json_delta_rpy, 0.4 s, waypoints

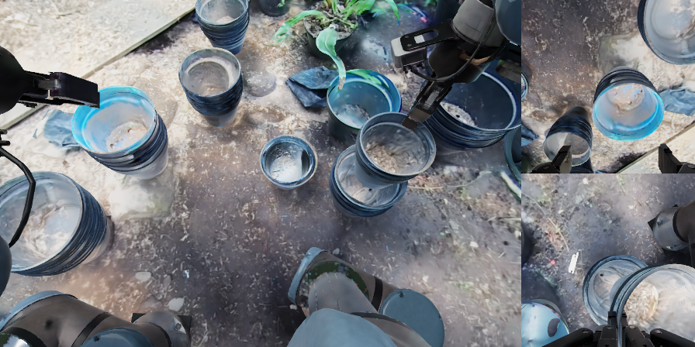R 339 -310 325, -17 15 -97, -72 65 23, 5. L 376 246 442, 44 -6 -90, 16 99 1, 87. Camera 79 -12 789, 38 -3 -92, -12 -99 -2

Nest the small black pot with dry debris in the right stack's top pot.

{"right": {"position": {"x": -0.5, "y": 5.6, "z": -66.8}, "rotation": {"roll": 0.1, "pitch": 0.0, "yaw": 0.0}, "grip": 0.00}}
